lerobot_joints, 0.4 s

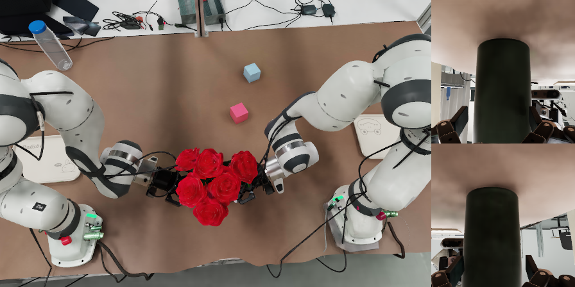R joints 37 16 29 -157 140 122 0, 57 -29 109, -25 91 -34, -96 -26 0, 82. L joints -23 15 -37 -160 -128 122 -1, 63 65 108, -32 -89 -34, 94 -33 -1, 82. Camera -224 12 1085, 44 -2 -90, -7 -100 -1
{"right_j1.pos": 37.1, "right_j2.pos": 16.0, "right_j3.pos": 28.6, "right_j4.pos": -156.6, "right_j5.pos": 139.5, "right_j6.pos": 122.2, "right_j7.pos": 0.1, "right_grip.pos": 93, "left_j1.pos": -23.2, "left_j2.pos": 15.5, "left_j3.pos": -36.6, "left_j4.pos": -159.7, "left_j5.pos": -127.6, "left_j6.pos": 121.6, "left_j7.pos": -0.9, "left_grip.pos": 93}

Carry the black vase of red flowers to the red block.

{"right_j1.pos": 38.5, "right_j2.pos": 19.9, "right_j3.pos": 29.0, "right_j4.pos": -153.0, "right_j5.pos": 144.0, "right_j6.pos": 123.5, "right_j7.pos": -2.4, "right_grip.pos": 93, "left_j1.pos": -25.4, "left_j2.pos": 18.9, "left_j3.pos": -37.6, "left_j4.pos": -156.7, "left_j5.pos": -133.5, "left_j6.pos": 123.8, "left_j7.pos": 2.1, "left_grip.pos": 93}
